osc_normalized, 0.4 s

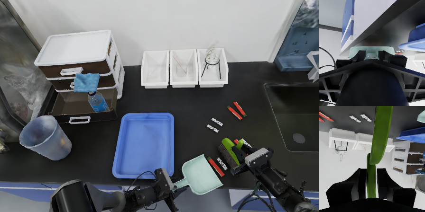R 304 -220 151, 85 46 -28, -49 87 -8, 16. L 186 -3 54, 42 -77 -48, 88 48 -1, 26. Camera -8 -4 852, 58 11 -81, 7 -99 -9

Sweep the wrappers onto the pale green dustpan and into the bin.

[0.006, -0.001, -0.066, 0.013, 0.064, -0.013, 0.76, -0.003, 0.003, -0.061, 0.042, 0.019, -0.015, 1.00]
